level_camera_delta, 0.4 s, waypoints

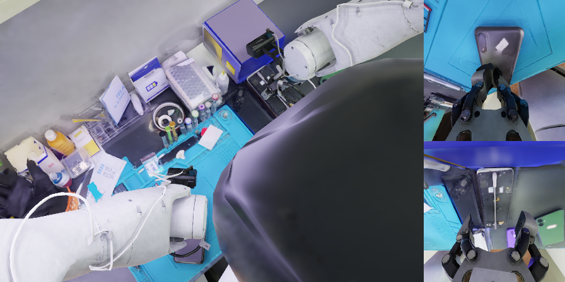R 179 847 424, -12 98 17, 81 0 59, 96. L -61 870 60, 0 100 0, 100 0 -6, 0. Camera 906, 0 95 30, 100 0 0

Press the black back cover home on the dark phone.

R500500500 L499508500500500500500
